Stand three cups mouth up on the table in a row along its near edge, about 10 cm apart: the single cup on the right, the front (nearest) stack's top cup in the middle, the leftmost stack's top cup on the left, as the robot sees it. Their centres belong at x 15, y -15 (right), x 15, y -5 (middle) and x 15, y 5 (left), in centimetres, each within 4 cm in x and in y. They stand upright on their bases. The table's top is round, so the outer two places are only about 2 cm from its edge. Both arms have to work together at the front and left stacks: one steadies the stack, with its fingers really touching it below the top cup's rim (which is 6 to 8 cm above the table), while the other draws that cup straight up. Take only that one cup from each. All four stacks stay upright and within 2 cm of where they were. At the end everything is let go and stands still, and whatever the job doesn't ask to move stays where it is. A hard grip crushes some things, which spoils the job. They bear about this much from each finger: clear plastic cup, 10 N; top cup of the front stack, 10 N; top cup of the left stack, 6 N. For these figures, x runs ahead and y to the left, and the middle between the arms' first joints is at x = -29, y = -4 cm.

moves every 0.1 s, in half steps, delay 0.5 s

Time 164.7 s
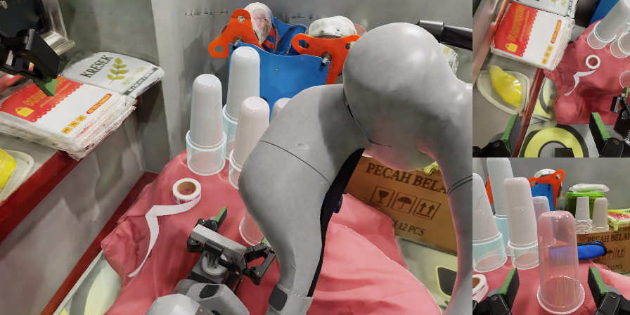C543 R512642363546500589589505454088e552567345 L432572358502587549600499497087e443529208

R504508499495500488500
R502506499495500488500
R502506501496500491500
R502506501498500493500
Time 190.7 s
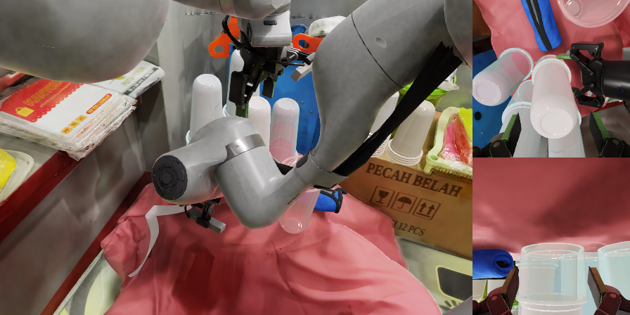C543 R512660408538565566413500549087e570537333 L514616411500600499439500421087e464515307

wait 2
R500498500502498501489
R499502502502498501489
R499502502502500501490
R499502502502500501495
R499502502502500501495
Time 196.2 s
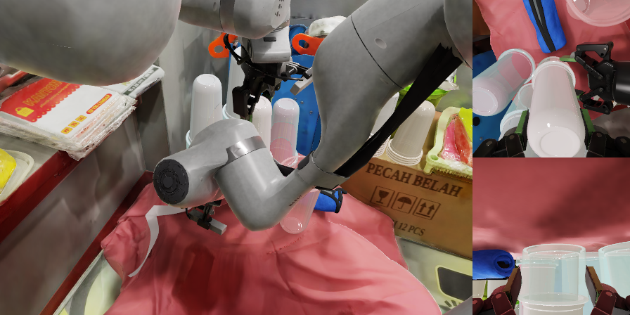C543 R512660408538564567413500549082e569536333 L515622412501600502439502421066e465516309

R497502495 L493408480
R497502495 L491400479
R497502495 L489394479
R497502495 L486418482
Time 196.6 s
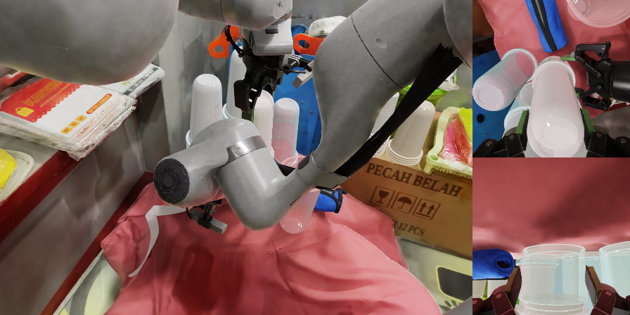C543 R513660409538564567413500549082e570536333 L516618412501600501439502421065e465515308

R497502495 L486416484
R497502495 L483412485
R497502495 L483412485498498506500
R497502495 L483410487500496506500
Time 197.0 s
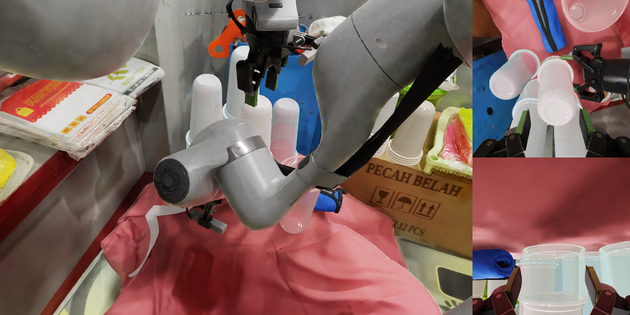C543 R513660409538564567413500549081e570536333 L517607411503600501438503422065e463513305

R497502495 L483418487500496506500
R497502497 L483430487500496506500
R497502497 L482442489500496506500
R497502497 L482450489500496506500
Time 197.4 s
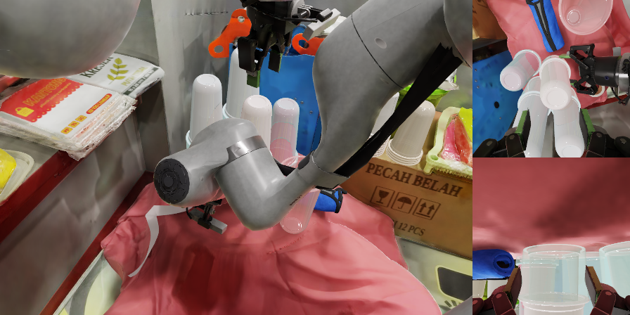C543 R512660408538564567413500549081e570536333 L517596410503600501438503422065e462512303

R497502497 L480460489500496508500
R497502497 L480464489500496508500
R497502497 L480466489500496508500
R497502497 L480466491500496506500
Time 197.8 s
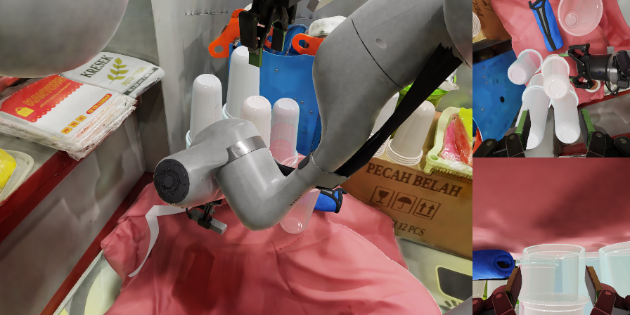C543 R512660408538564567413500549081e569536333 L518584410504600501437503422065e461511302

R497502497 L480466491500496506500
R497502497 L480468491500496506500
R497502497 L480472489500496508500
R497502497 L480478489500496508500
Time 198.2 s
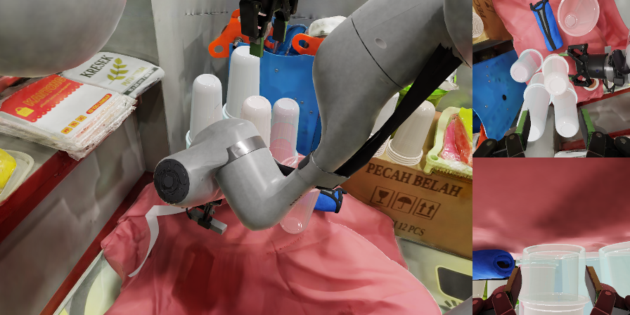C543 R512660408538564567413500549081e569536333 L518581409504600501437503422065e461511301

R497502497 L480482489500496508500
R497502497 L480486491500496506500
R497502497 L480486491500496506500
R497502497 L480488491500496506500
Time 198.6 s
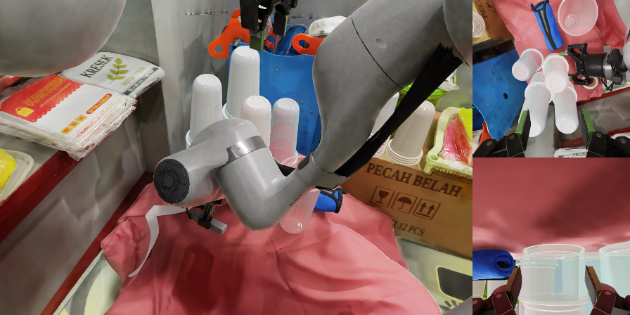C543 R512660408538564567413500549081e569536333 L518578410504600501437503422065e460511302

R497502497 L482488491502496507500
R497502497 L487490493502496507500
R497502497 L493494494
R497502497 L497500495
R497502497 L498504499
